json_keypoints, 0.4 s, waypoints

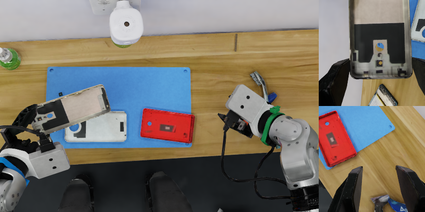R 281 -181 102, 40 51 -76, 84 -53 9, 40. L 235 189 142, 78 -21 -60, -63 -17 -76, 71. Camera 144 9 864, 18 -6 -98, 1 -100 6
{"right": {"points": [233.0, -242.6, 193.4, 256.0, -165.1, 99.8, 306.5, -196.8, 105.2]}, "left": {"points": [142.2, 214.1, 213.0, 206.6, 181.2, 107.1, 263.8, 196.6, 176.0]}}

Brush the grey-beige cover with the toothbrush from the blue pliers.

{"right": {"points": [207.7, -289.9, 171.7, 254.2, -214.9, 85.3, 293.3, -258.3, 88.5]}, "left": {"points": [125.3, 202.5, 208.8, 222.6, 182.2, 137.2, 243.5, 185.2, 181.7]}}
